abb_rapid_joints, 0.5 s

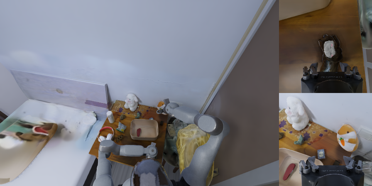R joints -110 -66 51 91 151 -23 10, 647 -220 318, 53 11 -84, 19 -98 -1, 80. L joints 7 -76 69 -99 -136 18 -77, 321 -89 19, 16 -7 -99, -40 -92 0, 65. Camera -63 31 1343, 69 -4 -72, -8 -100 -2
T_ROB_R: MoveAbsJ [-110.5,-66.2,50.9,91.4,151.2,-23.0,9.9], vmax, fine, tool0;
T_ROB_R: g_MoveTo 79.7;
T_ROB_L: MoveAbsJ [6.9,-76.0,68.9,-99.5,-136.2,18.2,-76.7], vmax, fine, tool0;
T_ROB_L: g_MoveTo 64.7;

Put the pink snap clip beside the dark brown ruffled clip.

T_ROB_R: g_MoveTo 80.0;
T_ROB_L: MoveAbsJ [0.5,-74.9,66.3,-107.7,-144.5,14.3,-82.8], vmax, fine, tool0;
T_ROB_L: g_MoveTo 66.1;
